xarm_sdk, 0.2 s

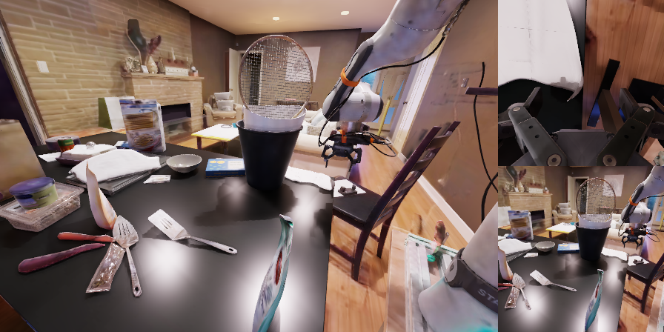R 352 -423 95, -1 1 -100, -97 -25 1, 89. Camera 213 420 431, 54 -74 -41, -79 -61 4
arm.set_servo_cartesian([352.1, -422.9, 94.8, 179.4, 0.8, -75.3])
arm.set_gripper_position(850)

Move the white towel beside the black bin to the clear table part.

arm.set_servo_cartesian([358.3, -429.2, 86.4, 180.2, 0.0, -77.8])
